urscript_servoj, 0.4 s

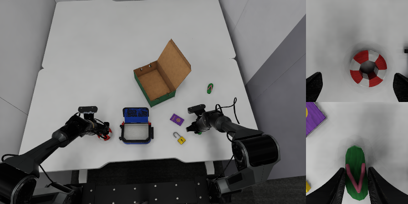R joints 9 96 -38 -2 27 -3, 269 -265 37, 14 3 -99, 23 -97 0, 26. L joints -24 85 -42 13 36 -31, 269 215 92, 26 0 -97, -5 -100 -1, 90. Camera -21 -36 939, 44 -2 -90, -5 -100 -1
servoj([0.1591, 1.6726, -0.6647, -0.0339, 0.4774, -0.0590]) # right
rq_move(189) # right
servoj([-0.4147, 1.4870, -0.7315, 0.2239, 0.6346, -0.5350]) # left
rq_move(24) # left

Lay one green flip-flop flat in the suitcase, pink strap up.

servoj([0.2841, 1.6465, -0.8626, -0.0465, 0.7194, 0.1013]) # right
rq_move(202) # right
servoj([-0.3232, 1.4603, -0.6944, 0.1777, 0.6069, -0.4101]) # left
